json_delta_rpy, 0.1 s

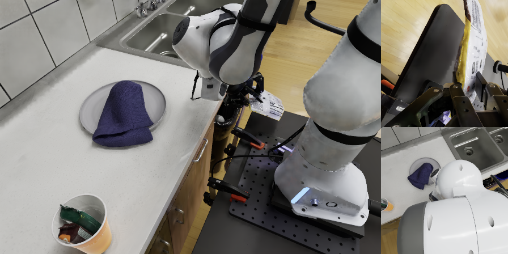R 182 -188 109, -54 -40 -74, -60 -44 67, 23. Camera 129 420 625, 28 -61 -74, -91 -41 0

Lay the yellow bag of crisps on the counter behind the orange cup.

{"arm": {"position": {"x": 3.8, "y": 2.8, "z": 3.6}, "rotation": {"roll": 0.1, "pitch": 0.3, "yaw": -0.5}, "grip": 0.00}}
